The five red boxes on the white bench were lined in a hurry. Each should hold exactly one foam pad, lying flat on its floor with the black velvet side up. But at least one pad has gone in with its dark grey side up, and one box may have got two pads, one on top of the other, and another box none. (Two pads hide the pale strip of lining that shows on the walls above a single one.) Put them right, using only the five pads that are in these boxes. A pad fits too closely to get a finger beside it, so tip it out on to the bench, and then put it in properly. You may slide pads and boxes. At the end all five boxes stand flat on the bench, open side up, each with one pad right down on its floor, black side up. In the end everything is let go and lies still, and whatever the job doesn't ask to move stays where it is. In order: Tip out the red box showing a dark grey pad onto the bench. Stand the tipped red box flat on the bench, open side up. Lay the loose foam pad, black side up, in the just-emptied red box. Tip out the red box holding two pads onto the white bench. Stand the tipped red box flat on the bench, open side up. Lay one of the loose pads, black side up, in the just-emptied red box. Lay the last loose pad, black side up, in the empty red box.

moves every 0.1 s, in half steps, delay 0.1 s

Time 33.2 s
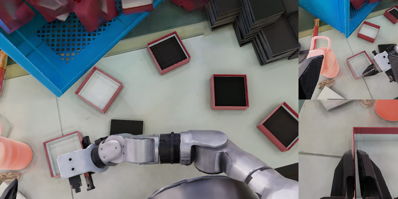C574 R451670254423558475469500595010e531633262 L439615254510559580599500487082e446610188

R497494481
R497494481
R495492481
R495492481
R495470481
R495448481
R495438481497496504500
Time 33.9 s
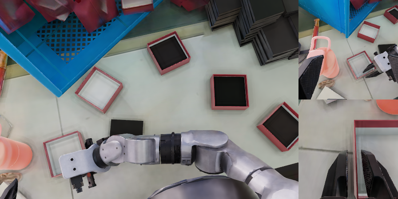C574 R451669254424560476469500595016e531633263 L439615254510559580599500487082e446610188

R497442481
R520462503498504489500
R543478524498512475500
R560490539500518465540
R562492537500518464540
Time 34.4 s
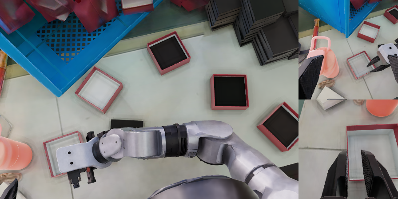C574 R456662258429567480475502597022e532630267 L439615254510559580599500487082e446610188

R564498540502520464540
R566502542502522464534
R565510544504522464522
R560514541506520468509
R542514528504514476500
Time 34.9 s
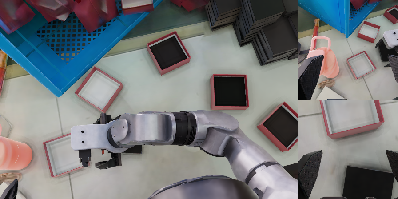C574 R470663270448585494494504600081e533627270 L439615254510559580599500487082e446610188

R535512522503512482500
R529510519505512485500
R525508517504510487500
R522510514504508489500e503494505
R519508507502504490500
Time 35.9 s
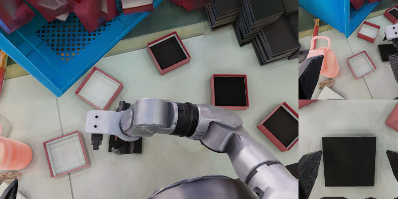C574 R480668278465593504509499600082e534626272 L439615254510559580599500487082e446610188

R495514491e507494507
R497512491e506492509
R496506487
R495502485
R496500489
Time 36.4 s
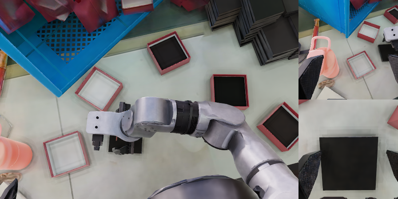C574 R480670278465593504508499600082e535625273 L439615254510559580599500487082e446610188

R495498491
R495498491
R495498491
R495498491
R495498491
R495498491
R495498491
R495498491
R497498491
R497498493
R497500493
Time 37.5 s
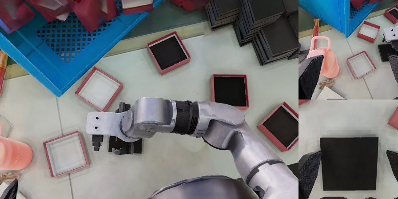C574 R480670278464593504508499600082e535624273 L439615254510559580599500487082e446610188

R497500493
R497500493
R494502499483498503500
R491504503467496504500
R493514505469496503500
R496526499479498502500
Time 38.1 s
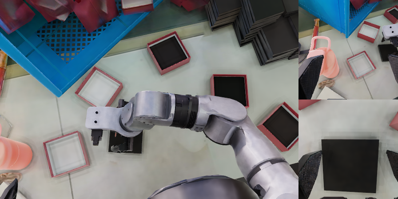C574 R479670279463593493507510599082e535622275 L439615254510559580599500487082e446610188

R499524494491498503500
R495516491
R498510486
R499506482
R497502483
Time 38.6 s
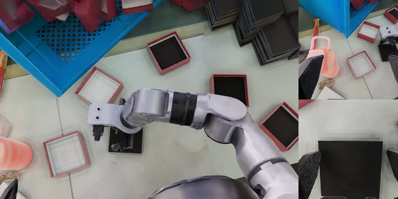C574 R479674279462592488507516598082e535621275 L439615254510559580599500487082e446610188

R497502483
R497502481502498500500
R497504481510498500500
R499506482516498499500
R499506484520498500500
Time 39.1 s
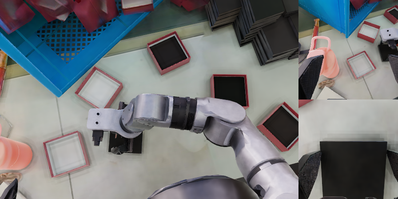C574 R478674277462592493508510599082e535623274 L439615254510559580599500487082e446610188

R498506486522498500500
R498504487514498498500
R497502491508498499500e500500500
R499500494e501494504
R498500489
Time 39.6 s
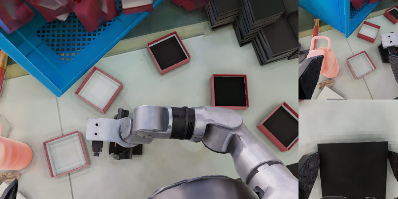C574 R478675276464593504508499600082e535626272 L439615254510559580599500487082e446610188

R497500491
R499500492
R499500494
R497500493
R497500491
R499500494
R499500494
R497500493
R497500493
R499500494
R499500494
R499500494500496502488
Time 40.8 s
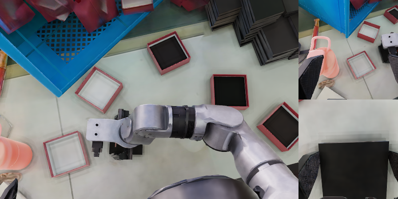C574 R478675276464593504508499600082e535626272 L439615254510559580599500487082e446610188

R497500491498496502488
R497500493500498502492
R499500496
R499500496
R499500494
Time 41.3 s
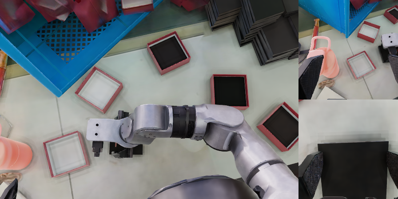C574 R479675276463593504507499600074e535625273 L439615254510559580599500487082e446610188

R499486494498498500506
R499470492
R484458487494490511500
R467454482492480525500
R457454478490474535500
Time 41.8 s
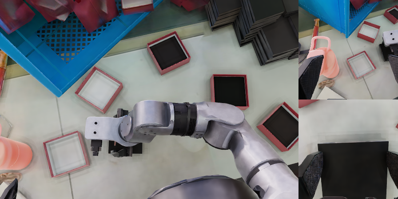C574 R478670276461592502506500600074e536624274 L439615254510559580599500487082e446610188

R455456478491474537500
R453454478491474537500
R453452479493474539500
R453452479495476540500
R455452480497478540500
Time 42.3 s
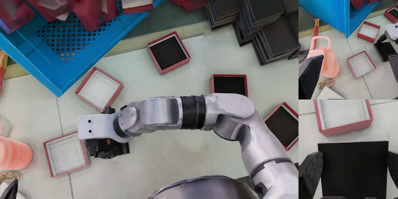C574 R469661273440579488488506599074e539621277 L439615254510559580599500487082e446610188

R455452480497478540500
R456454482497478540500
R458454482497480542500
R458454484497482542500
R472472487499488528500
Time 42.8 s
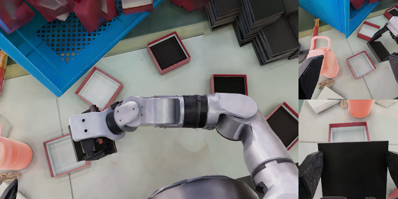C574 R460652270422558476473503596074e540621277 L439615254510559580599500487082e446610188

R485492491500494514500
R495506491499496506500
R499510492
R499510492
R499506492
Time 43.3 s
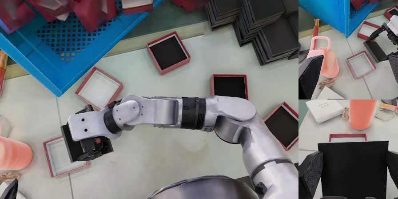C574 R458651270418551474470501595074e540623276 L439615254510559580599500487082e446610188

R497502493
R497498491
R498498489
R500498490
R499498492
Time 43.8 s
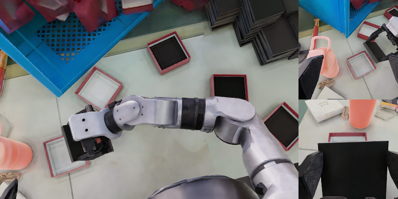C574 R458652270418551474470501595074e540624275 L439615254510559580599500487082e446610188

R498498489
R497498491
R499498492
R499498492
R500496490
R500496490
R498498489
R497498491
R499498494
R499498492
R499498492
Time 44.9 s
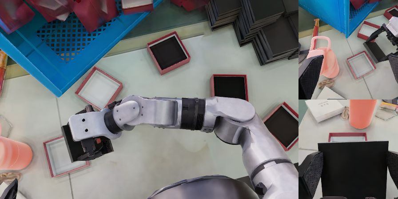C574 R458652270418551474470501595074e540624275 L439615254510559580599500487082e446610188

R479498482504498503500
R460498473508500503500
R444498470509500504500
R446500474511502504500
R445502476511502504500
R446500474511500506500
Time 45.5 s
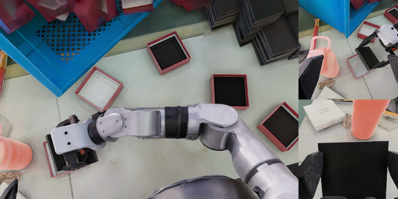C574 R448652264417551476470496595074e532624272 L439615254510559580599500487082e446610188

R444500474511500506500
R444500474511500506500
R464500484508500503500
R485500495
R499510496506500503500
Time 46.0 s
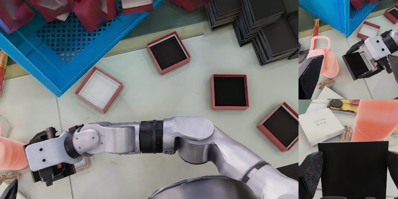C574 R438652260416550480471489595074e522622267 L439615254510559580599500487082e446610188

R500518490509498504500
R498518486507498505500
R498512486506496503500
R500504478
R503502472
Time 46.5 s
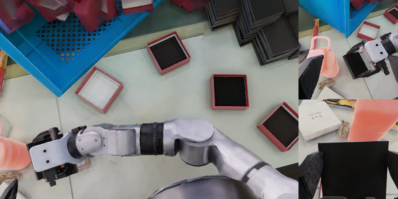C574 R438655261415550483472484595074e523624266 L439615254510559580599500487082e446610188

R505500470498496502500
R506502477
R505508481496498499500
R505512481494498499500
R509514485492498499500
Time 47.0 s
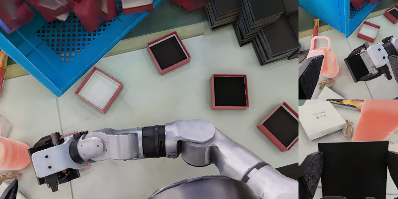C574 R439656258415550483471485595074e524625266 L439615254510559580599500487082e446610188

R510516488492498499500
R517514495488496498500
R521512498486496498500
R521510498484496499500
R516506493486496500500
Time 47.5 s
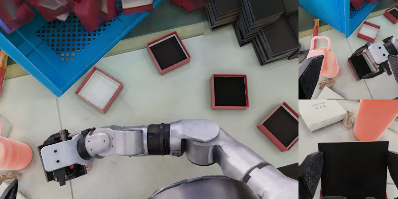C574 R443660260417552481472491596074e526627266 L439615254510559580599500487082e446610188

R510500492487496502500
R507502493492498501500
R507502493492498501500
R507502493492498501500
R509502495492496501500
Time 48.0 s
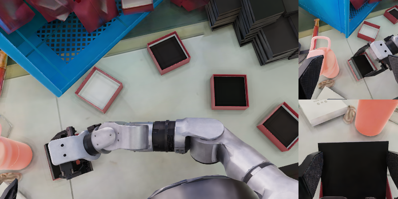C574 R445662261417552478472496596074e528627267 L439615254510559580599500487082e446610188

R505500493492496501500
R502498490494498501500
R500496488
R498496487
R498498487
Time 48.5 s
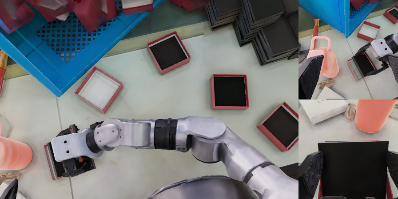C574 R447662262418552476471499596074e529628267 L439615254510559580599500487082e446610188

R498498487
R498496487
R498496486
R498496486
R498496486
R498496487
R498496487
R498496489
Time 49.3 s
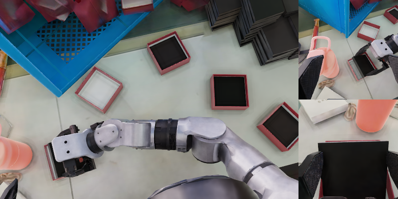C574 R447663262418552476471499596074e529628267 L439615254510559580599500487082e446610188

R498496489
R498496489497498504514
R498496489497498504509
R497496491500498502506
R497496493
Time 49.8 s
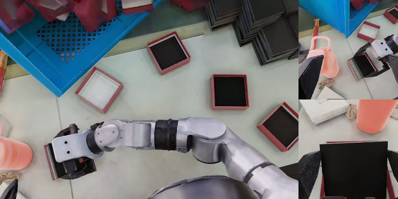C574 R447662261418551476471500596081e529628267 L439615254510559580599500487082e446610188

R499496492
R497496491
R497496491
R497498493
R497496493
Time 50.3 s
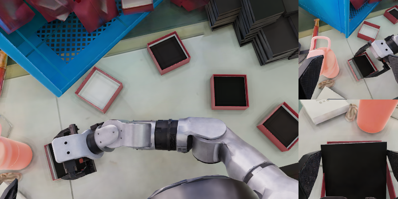C574 R447662261418551475471500596082e529628267 L439615254510559580599500487082e446610188

R497496493
R497496493
R497496493
R497496493
R497496493
R497496493
R499498496
R499498496
R499498496
R499498496
R499498496
R499498496
hold
R498498498
R500500500
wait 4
R499500504
R499500504
hold
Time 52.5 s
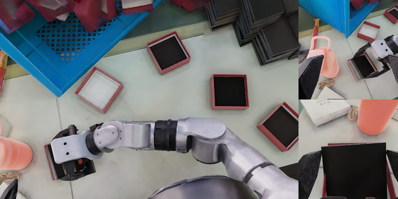C574 R446662261418551475471500596082e529628267 L439615254511559580599500487082e446610188

hold
hold
hold
R500484500
R500470502
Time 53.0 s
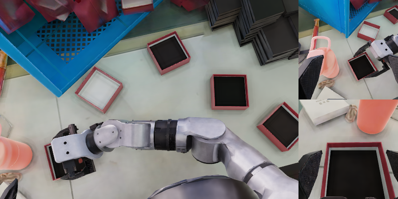C574 R446662261418551475471499596082e530628268 L439615254511559580599500487082e446610188

R529474509498502500500
R557488520496506497500
R573496523498508498500
R573494513498506500460
R574494515498506500460
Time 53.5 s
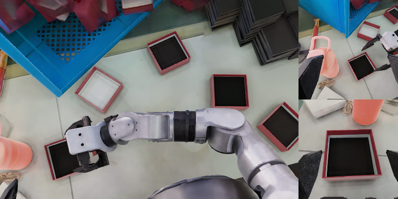C574 R456659265418552478474499596075e539628272 L439615254511559580599500487082e446610188

R572494517498506500460
R572494517498506500471
R574494517498508500483
R574494519498508500494e573502487
R572494519498506502500e572500482
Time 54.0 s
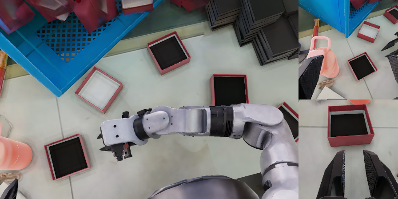C574 R473659270418554482479500598021e556627273 L439615254511559580599500487082e446610188

R573494525500506502500
R574494529502508500500
R573492525502508502500
R573494523500506502500
R573496523500506502500
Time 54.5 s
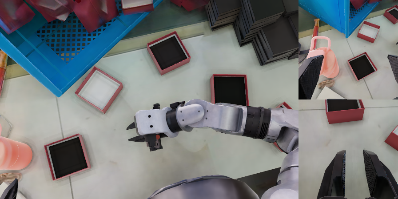C574 R490659276417554487485500599021e571624269 L439615254511559580599500487082e446610188

R573496525500506502500
R575496525500508500500
R574496527502508500500
R576496528500510500500
R578496530500510502500
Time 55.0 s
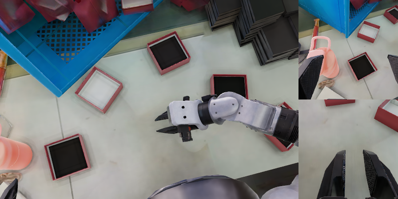C574 R506659281417555491489500599021e582618263 L439615254511559580599500487082e446610188

R578496530500510502500e533482465
R580498532500510502500e528484466
R581496535502510500500
R583498537504510499500
R582498533502510498500
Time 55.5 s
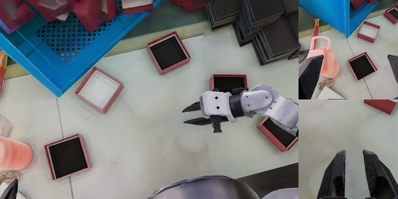C574 R523659286416554495495500600021e588614257 L439615254511559580599500487082e446610188

R585498533500510498500
R585498533500510498500
R580500530500512500500
R571500525500510498500
R561500521500510498500
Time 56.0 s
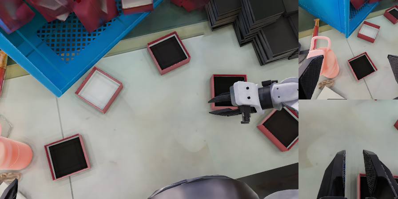C574 R538658291416554499499500600021e590612254 L439615254511559580599500487082e446610188

R553500520500508498500
R546500516498508498500
R538500513498508498500
R530500511500508498500
R521504508500506498500
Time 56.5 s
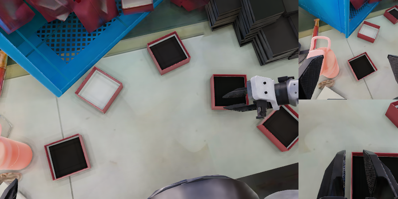C574 R546658294416554501502500600021e590613254 L439615254511559580599500487082e446610188

R517510505
R514514502
R514516502
R514518502
R514514502
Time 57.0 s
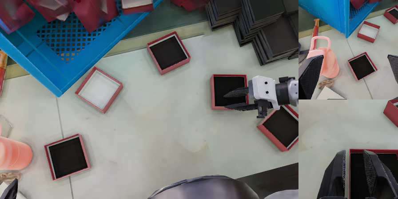C574 R546660295415553503503500600021e590615254 L439615254511559580599500487082e446610188

R514508502
R514504500
R512504500
R512504500
R514504500
R514504500
R514504500
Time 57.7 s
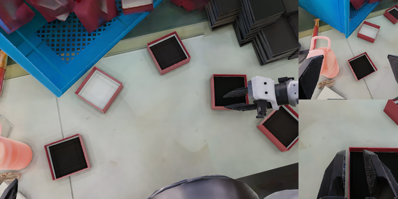C574 R547661295415553503503500600021e589616255 L439615254511559580599500487082e446610188

R512502500
R512504500
R510502500
R510502500
R510502500
R510502500
R510502500
R506502499
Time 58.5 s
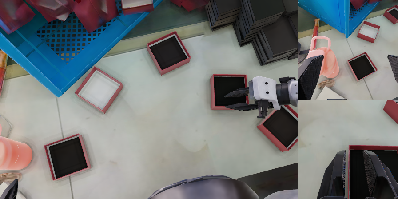C574 R548661295416554503503500600021e589615255 L439615254511559580599500487082e446610188

R504502501
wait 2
R496508497
R491514494
R491520494
R495522495
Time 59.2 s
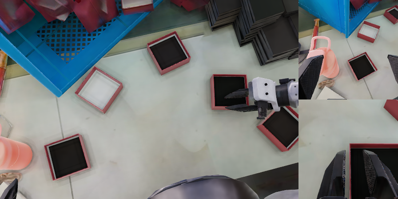C574 R547662295416554503504500600021e589616254 L439615254511559580599500487082e446610188

R500520498
R500516500
R500514500
R498514500
R500514498
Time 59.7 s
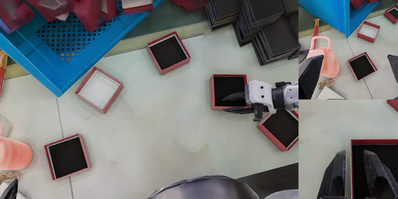C574 R547666294416554504505500600021e588618254 L439615254511559580599500487082e446610188

R498510500
R498506500
hold
hold
hold
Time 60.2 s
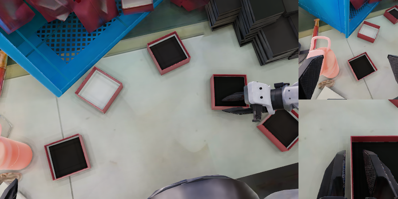C574 R547668294416554504505500600021e587620255 L439615254511559580599500487082e446610188

hold
hold
hold
R500500500500500500479
R500500500500502500479
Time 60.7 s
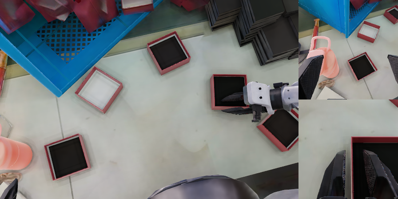C574 R547668294416555503504500600015e587620255 L439615254511559580599500487082e446610188

R500500498500500500492
hold
hold
hold
R502486500
R502470500
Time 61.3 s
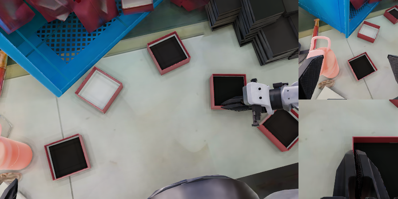C574 R547668294416555503503500600002e587620255 L439615254511559580599500487082e446610188

R500474500
R495484503
R497494504
R499496504
R499496504
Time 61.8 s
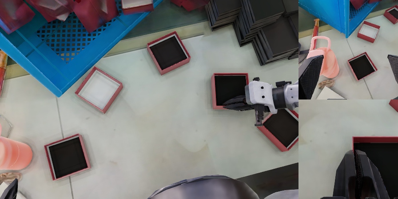C574 R547664294417555502503500600002e589617254 L439615254511559580599500487082e446610188

R499496504
R499496504
R499496504
R499496504
R499496504
R501496504
R501496504
R501498504
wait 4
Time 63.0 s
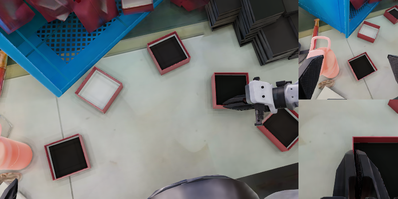C574 R547664294416555503504500600002e589616254 L439615254511559580599500487082e446610188

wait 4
R478492508514500492499
R456486517527498483499
R440482516535494474499
R434486515535492472499
R436488517535492472499
R438492519536494470499
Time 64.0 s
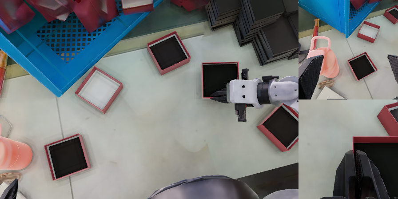C574 R537660298424564514501479598002e590611255 L439615254511559580599500487082e446610188

R463498512558464470499
R485502503581434470499
R498504498595410470499
R497502495599402471499
R499502494597400470499
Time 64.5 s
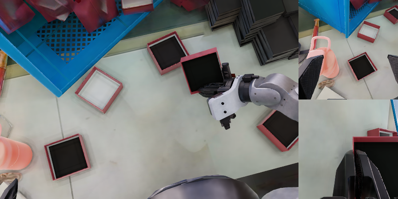C574 R530659300431568523462438568002e589610258 L439615254511559580599500487082e446610188

R500506490597400468499
R501506492597402468499e497506504
R501504494597402468499e500504500
R502500500599402471499
R504500501599404469499
